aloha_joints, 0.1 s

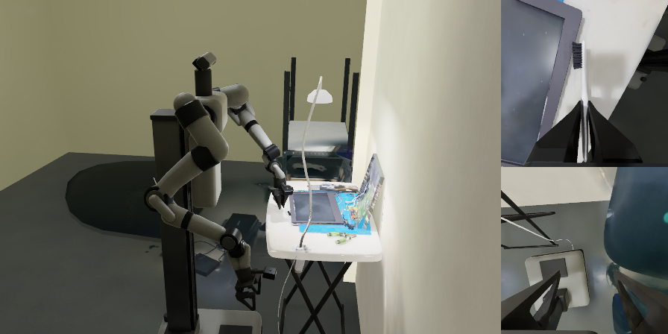R joints 54 20 13 -127 11 51 -2, 232 -267 -90, 35 -5 -94, -13 -99 0, 89. L joints -11 76 -52 -123 7 37 -26, 318 244 30, 7 -20 -98, -94 -35 0, 11. Torso joints 665. Base. Camera 305 -1558 876, -6 94 -34, 100 7 0
[-0.187, 1.334, -0.912, -2.139, 0.125, 0.646, -0.455, 0.12, 0.939, 0.352, 0.232, -2.218, 0.191, 0.884, -0.031, 0.99, 0.665, 0.000, 0.000, 0.000]

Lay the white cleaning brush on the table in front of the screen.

[-0.179, 1.329, -0.912, -2.118, 0.102, 0.632, -0.463, 0.00, 0.939, 0.352, 0.232, -2.218, 0.191, 0.884, -0.031, 0.99, 0.665, 0.000, 0.000, 0.000]
